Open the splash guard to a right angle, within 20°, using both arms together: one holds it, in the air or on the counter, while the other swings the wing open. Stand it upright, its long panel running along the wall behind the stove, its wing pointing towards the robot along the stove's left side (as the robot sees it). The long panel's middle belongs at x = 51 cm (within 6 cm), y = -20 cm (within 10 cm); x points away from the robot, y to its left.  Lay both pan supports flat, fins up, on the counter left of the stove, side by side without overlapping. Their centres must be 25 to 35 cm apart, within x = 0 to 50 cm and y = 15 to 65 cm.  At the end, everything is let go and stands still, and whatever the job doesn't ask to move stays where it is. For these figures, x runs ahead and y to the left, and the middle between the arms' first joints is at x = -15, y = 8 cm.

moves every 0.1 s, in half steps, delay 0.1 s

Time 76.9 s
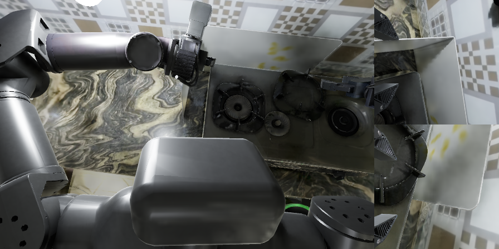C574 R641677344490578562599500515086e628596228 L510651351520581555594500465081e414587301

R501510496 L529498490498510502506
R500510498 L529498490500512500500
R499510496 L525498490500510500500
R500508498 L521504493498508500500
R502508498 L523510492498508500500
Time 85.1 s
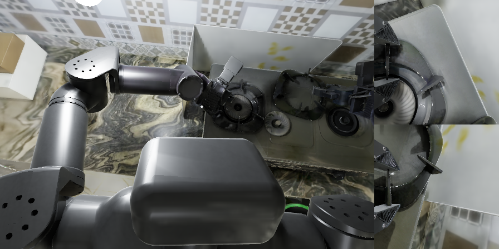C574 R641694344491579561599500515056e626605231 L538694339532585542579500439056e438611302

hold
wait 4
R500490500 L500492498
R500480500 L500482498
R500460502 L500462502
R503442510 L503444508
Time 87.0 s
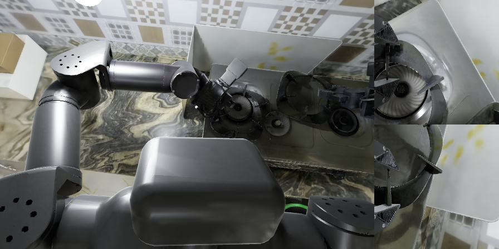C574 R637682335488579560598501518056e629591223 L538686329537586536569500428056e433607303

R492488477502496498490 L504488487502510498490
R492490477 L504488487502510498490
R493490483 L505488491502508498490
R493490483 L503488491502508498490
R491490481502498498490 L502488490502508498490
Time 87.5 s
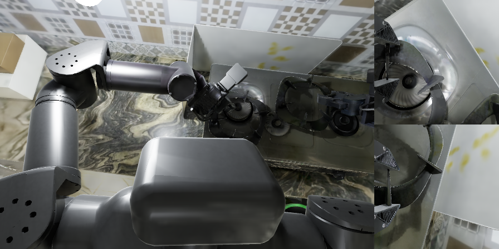C574 R634681329488579560598501519056e629583219 L538685325541585533563500422056e431607303

R491492479 L502488486502508500490e493504497
R491494479502498500490 L504488485502510500490e494504499
R490494477 L508488485501510496490
R492494477502498498490 L506488487501510496490
R490492477 L504488485500510498490
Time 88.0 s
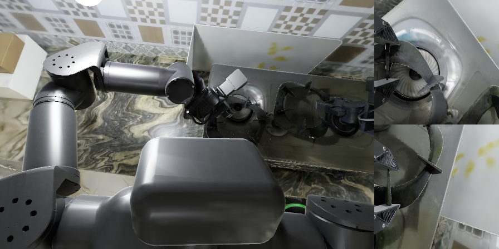C574 R632681322487580559598501521056e629577217 L538685320543585529556500417056e430607303

R491492483502498498490 L502488490500508498490
R491492483 L498488490502508498490
R491492481504498499490 L492490487502508498490
R488492477 L489490483502508498490
R488494476502498500490 L490490485502508498490
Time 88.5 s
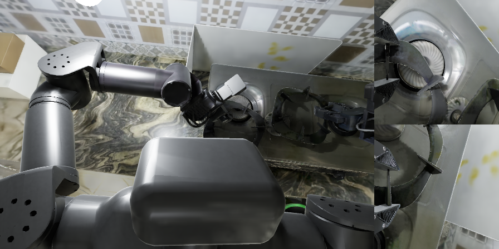C574 R629681316486579560597501522056e628572214 L536685315546585526549500413056e427606302

R488494477 L490490485502510500490
R489494479502496498490 L488490486502510500490
R489494479 L490488485502508498490
R491494483e494476501 L490490489500506498490
R488494486e494478501 L487490492500506498490
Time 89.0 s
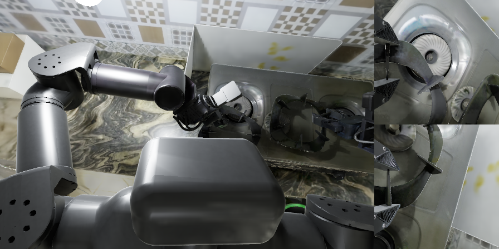C574 R626681309485579559597501524056e627568212 L532685309547585522542500409056e423606301

R483494484502498500490 L481490495e472504492
R479494483 L475490494502502498490e470506488
R481494483502496498490 L477490493502502498490
R479494485 L479490493502504498490
R479492485 L479490493
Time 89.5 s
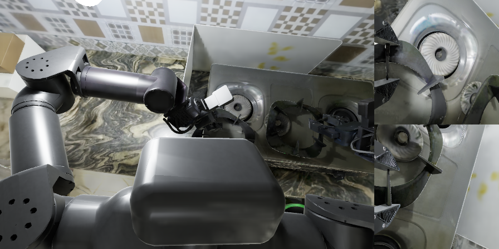C574 R621681304484579559597500526056e625564212 L526685306548585520538501408056e416606299

R479494485 L475492494500504498490
R484494486502498500490 L479492495
R480494491 L478492499
R477494493502496500490 L478490501
R471494494 L474492500
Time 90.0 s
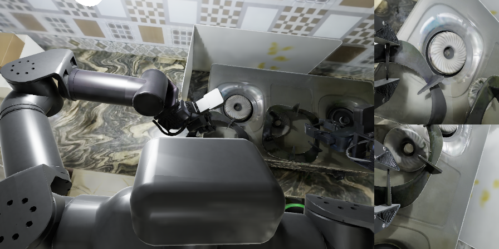C574 R615681300483579558596501527056e624561210 L520685304549585519537500407056e410605297

R473494494 L474492500
R473494494 L472492500
R473494494502496500490 L474492500
R473494494 L474492500e471504480
R477494495 L478494501e473506482
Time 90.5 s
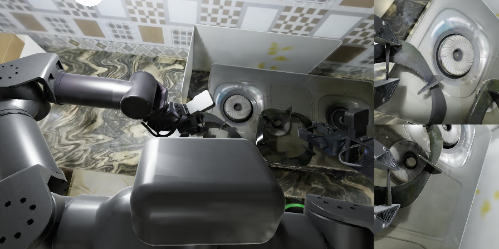C574 R609681297482579558596501529056e624560210 L512685302548585519536500407056e403605293

R474494500 L478492503
R472494502502498500490 L476492504
R468494503 L473492506
R468494505504496499490 L473492506
R468492505 L473494506502496500490
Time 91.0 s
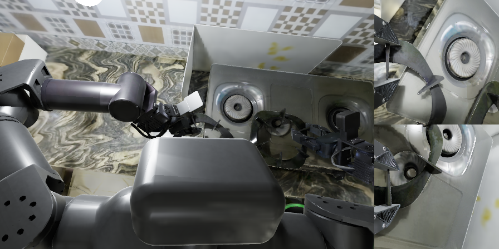C574 R602682295481579558595500530056e624559210 L505685302549585519536500407056e396604288

R466494503 L473492506
R466496503502498500490 L473492506
R470496503 L477494506
R469494507502496500490 L475494508502496498490
R467494507 L475494506
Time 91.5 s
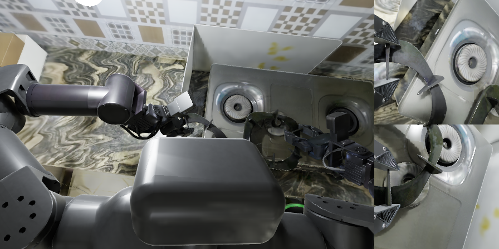C574 R596682294481580557595500531056e624560210 L498685302548585520538500408056e390603284

R465492507 L473494506500496498490
R464494505 L473494506
R464494505504496501490 L473494508502496500490
R462494506 L471494508e477502471
R464494505 L471494508502496500490e475502469
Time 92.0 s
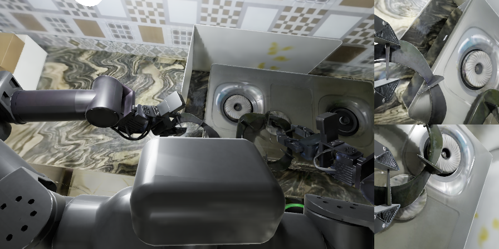C574 R588682294480579557594500533056e624561211 L491685302547585521540500408056e384602278

R468494505502496500490 L477494508
R469494507 L479494505500496498490
R469492507 L475492508
R462492506 L473492510502496498490
R462494506502496502490 L473492510
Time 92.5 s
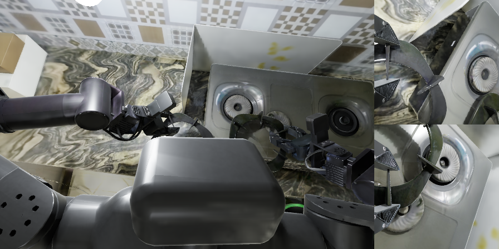C574 R582682293480580557594500534056e625563212 L484686303547585522543500410056e379601271

R462494506 L473494508502496498490
R465494507 L471496507
R464494505 L471496507502496500490
R468492505 L477494506
R468492505504496501490 L479494505500496498490
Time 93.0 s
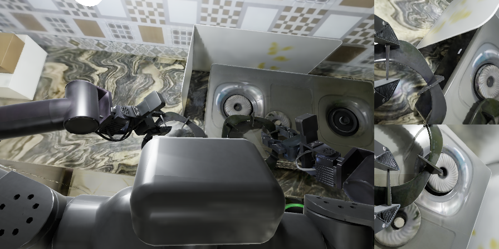C574 R574682293478580556593500535056e626567213 L477686303546585524545500411056e375599264

R467494507 L475496506500496498490
R462494506 L471498508502494500490
R462492506 L473498506
R462492506502496502490 L473498506502496498490
R464492505 L473498506
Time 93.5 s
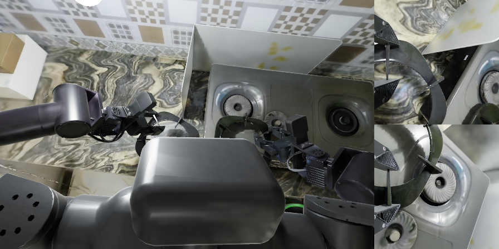C574 R567683292477580556593500537056e627571214 L470686304546585525548500412056e371597258

R463492508 L471500507500494500490
R467492507 L477498506
R467492507502496502490 L477498508502496498490
R467492507 L475500508502496498490
R463492508 L470504505500494500490
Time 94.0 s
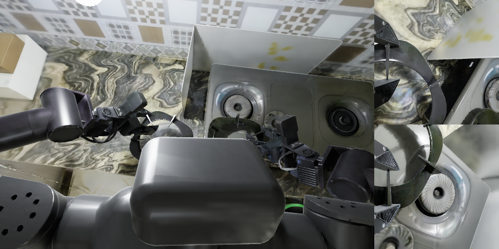C574 R560683292477580555592500539056e629576216 L463688304545585527551500414056e369595251

R463490508 L473504506502494500490
R463492508 L473502508502494500490
R463492510504496501490 L471502507500494498490
R463490508504496501490 L471502508502494498490
R469490509 L473502508
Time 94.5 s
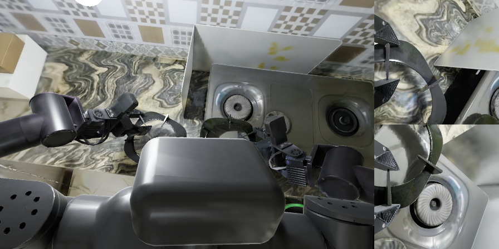C574 R553683291476580555592500540056e629584218 L456689305544585529555500416056e367593245

R467490509 L475504506500494500490
R465490511 L475506506500494500490
R461490512504498501490 L473506508502494500490
R463488512 L473506506502494500490
R463488510504496501490 L473506506500494500490
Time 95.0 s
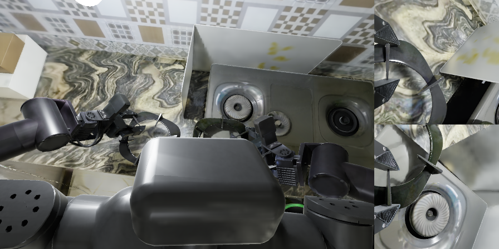C574 R546684292476580555591500541056e629593221 L449692305542585531558500419056e367591241

R463490510 L473506506500494498490
R463490512 L471506508502494498490
R467490511 L473506506
R470488513 L475506506500494500490
R470490513504498501490 L475504508502494500490
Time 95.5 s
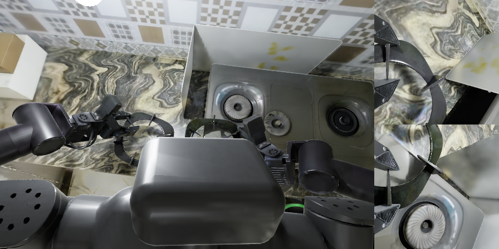C574 R538684292475580554591500542056e627603224 L442695305541585532562499421056e366590237

R466490513 L473504508502494500490
R468492513 L471506507502494500490e499486494
R466492513 L473506508502494500490e499486496
R467494511502498502490 L470510503500494500490
R465492511 L470510503500494500490
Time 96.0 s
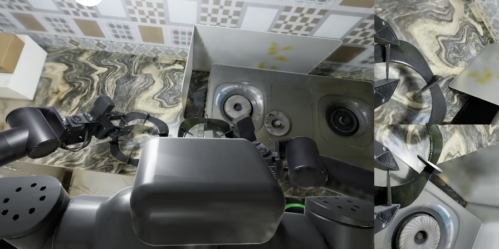C574 R531684292473580554590500544056e624613227 L435697306540585534566500425056e366588235

R474492512e481542507 L475504508
R470492513e481542507 L475504508500494500490
R470494513 L475504508502494500490
R467494511502498502490 L473506508502494500490
R468494513 L471508507502494500490
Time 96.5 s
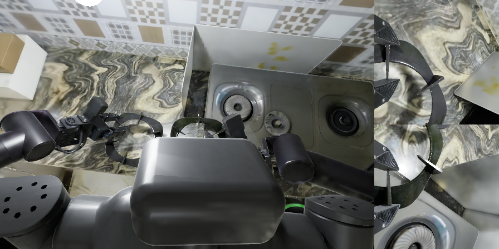C574 R524684293473580554589500545056e619622231 L429700306538585536569500428056e366587233

R470492513 L471506508502494500490
R468492513 L471506507500494500490
R467494511504498501490 L471506508500494500490
R471494510 L477504510
R471494510 L477504508502496498490
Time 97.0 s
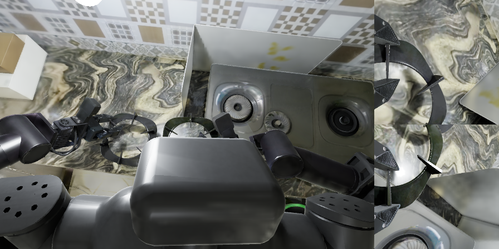C574 R517684294472580554589500546056e614630235 L422703307536586537572500431056e366586232

R470494513 L475504508502494498490
R467492511 L469506507502494500490
R467492511502498502490 L471506508502494500490
R467494511 L471506508502494500490
R470494513e465530511 L473506508502494500490
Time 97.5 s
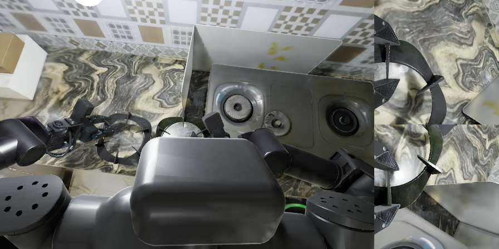C574 R509684295471580553588500547056e608636239 L415705307534585540576500435056e366586231

R467494511e465530511 L473504508502494500490
R471492510 L475504508
R471494510 L475504508502494500490
R472496512502498502490 L473504508502494500490
R467498511 L471504508502494500490
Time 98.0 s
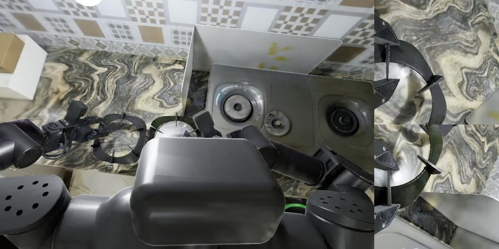C574 R502685296471580553588500548056e601641242 L409708307532585541579500438056e366586231

R470498513 L471506510500494500490
R470496513502498500490 L473506508500494500490
R470496513 L475506510502496500490
R470496513 L475506510502496498490
R471496510 L477504510502496500490
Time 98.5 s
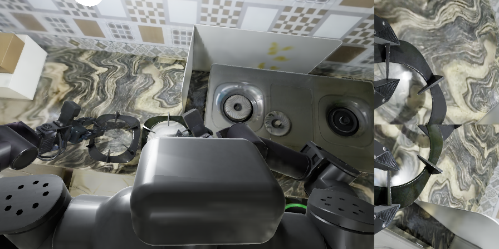C574 R495686297470580552587500550056e594645246 L401710308530585542581500442056e366586231

R474502512504498501490 L477504510502494500490
R476506516504496501490 L477504512502494500490e500498512
R476510514 L473506510502494500490e500498512
R474508514502496500490 L475508508
R472508512 L475510506502496500490
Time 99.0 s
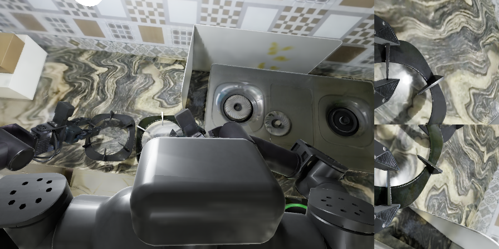C574 R489690299468580551585500552056e589647248 L395713308528585544584500446056e366586232

R474506514502496502490e477512506 L475506510502494500490
R474508514 L475506510502494500490
R478506514502498502490 L477504512
R480508513 L479504511502496498490
R480512513502496502490 L477506510502494498490
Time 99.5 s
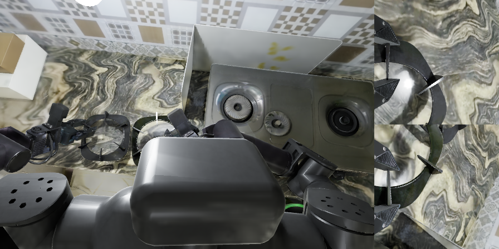C574 R484693300466579551583500555056e585649249 L388715308526585545586500450056e366588233

R480514515502494502490 L473506510502494500490
R480514517 L473506510
R480514517502496500490 L476506512502496500490
R478514514 L476506512502494500490
R478512517502496502490 L475506510502494500490
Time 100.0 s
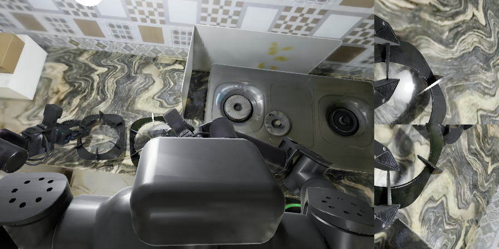C574 R480699302464580549581500559056e582649251 L381718309524585546589500454056e366589234

R480510515502496502490 L477504512
R482510517504496499490 L479504511502496498490
R480512515502496502490 L477506512502494498490
R478512515502496502490 L474506512502494500490
R480512517502496502490 L473508510
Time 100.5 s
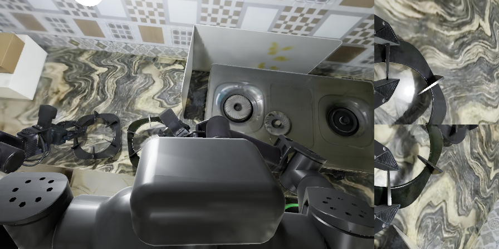C574 R476705304462580547578500563056e579649253 L375721309522585547591500458056e366591236

R478512517502496502490 L476506512502496500490
R478514517502496502490e481504505 L475506510502494500490
R478514517502496502490 L476506512502494500490
R482510513502496502490 L477506512
R484512513 L481508511502498500490
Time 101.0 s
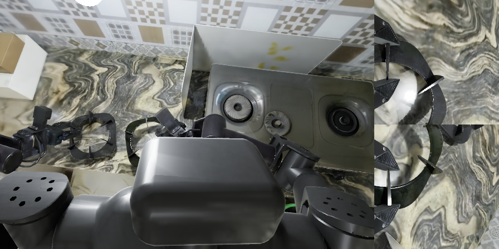C574 R472710306460580545575501566056e576650254 L368723310519586548593500462056e366594238

R482512515502498502490 L481512511
R480516513502496502490 L481516511502498500490
R480516517 L479518511
R482516515502498500490 L481516511502498498490
R482514515502496500490 L479516509
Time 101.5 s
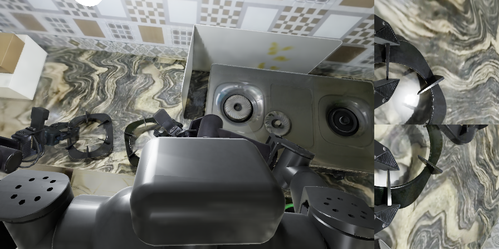C574 R468717307459580544573500568056e573650255 L363728310519585549593500464056e367598241

R480514517 L479516511502498500490
R484510517504498501490 L483514511
R487512510 L493508509
R491516509 L499504508
R493520509 L502502510
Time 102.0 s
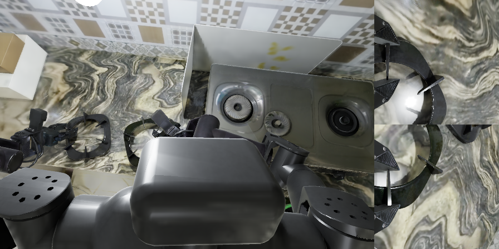C574 R466722309458580544572500570056e570650256 L359732310518585549594500465056e368602244

R493518507 L502502510
R493514505 L502500510
R491512505 L502500510
R491510507 L502498512
R493508507 L502498512
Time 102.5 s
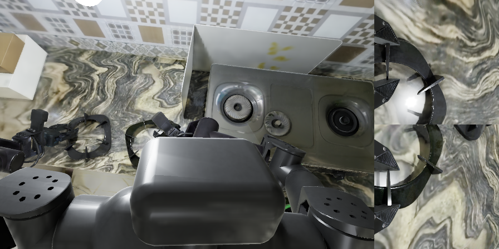C574 R466728309458580543571500570056e569651256 L359733310518585549594500465056e369603245

R493506507 L502498510
R493506507502498502490 L502498510
R491502507 L502498510
R493498509 L502496512
R492496511 L502498510
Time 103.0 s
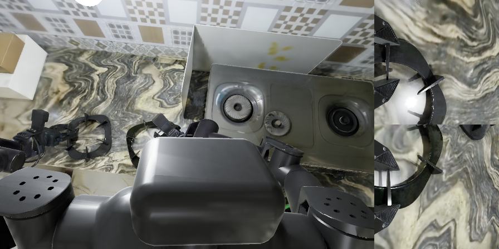C574 R466732309458580543571500571056e568652255 L359734310518585549594500465056e369604245

R491498509 L502498510
R493500509 L502500510
R493500507 L502500512
R493500507 L502500512
R491498507 L502498510
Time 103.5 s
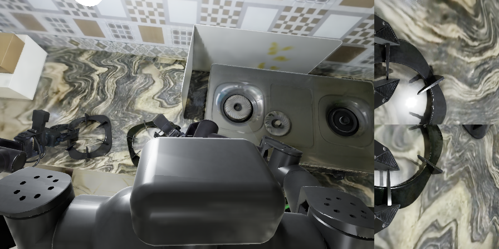C574 R466734309458580543571500571056e568652255 L359735310518585549594500465056e369605246

R491498507 L502498510
R493500507 L502500510
R493500507 L502500510
R493500507 L502500510
R493500507 L502502510
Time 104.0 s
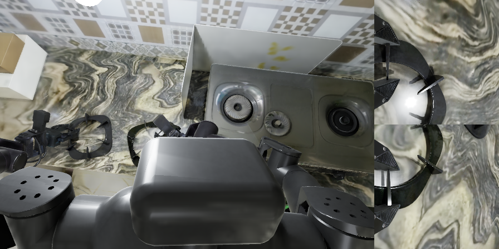C574 R466735309457579543571500571056e567652255 L359735311519585549594500465056e370606246

R495498505 L501500508
R496498503 L501500506
L503500504
L503500504
L501500504
L501500504
L503500504
L503500504
R500498502500500500525 L503500504500500500525
R500498502500500500525 L503500504500500500525
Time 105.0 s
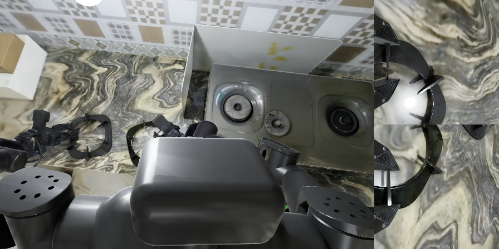C574 R465735309457579544571500571059e567652255 L359736311518585549594500465058e370606246

R500500502500500500521 L501498506502500500521
R500500502500500500509 L499498506502500500509
hold
hold
hold
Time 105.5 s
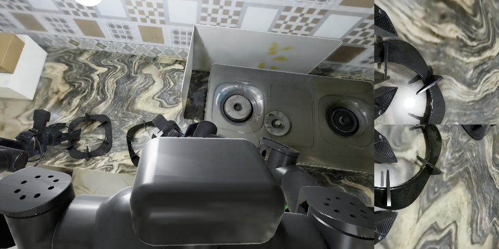C574 R465735310457579544571500571080e567652255 L359736312519585550594500465079e369604245

hold
R502478502 L500478500
R502456502 L500456500
R501416506 L493412505
R501390504 L493384505
R497374509 L490368512504496501500
R499374508e503496506 L490368512
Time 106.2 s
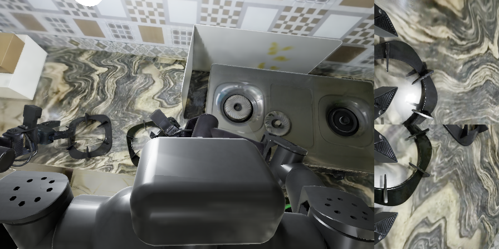C574 R465715309457580543571500571080e570650257 L360716310519586548594499465079e366592237

R501424508e500502498 L494416511
R494472503 L493466507
R499500496
hold
hold
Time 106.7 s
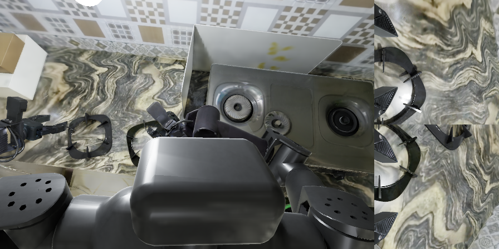C574 R465706310457579544571500571080e570650258 L360706312518585550594500465079e366584229

hold
hold
hold
hold
hold
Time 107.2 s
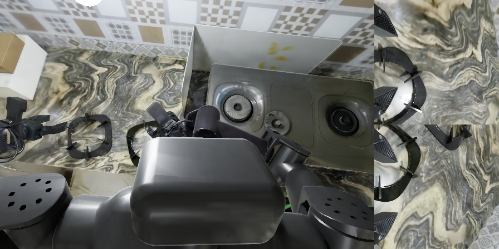C574 R465706310457579544571500571080e570650258 L359706311518585550594500465079e366584229

hold
hold
hold
hold
hold
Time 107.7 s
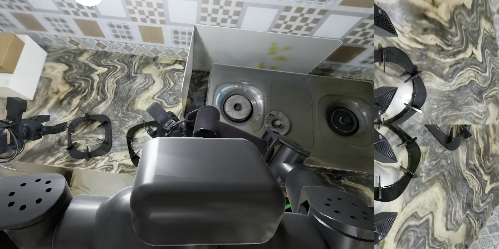C574 R465706310457579544571500571080e570650258 L359706311518585550594500465079e366584229

done
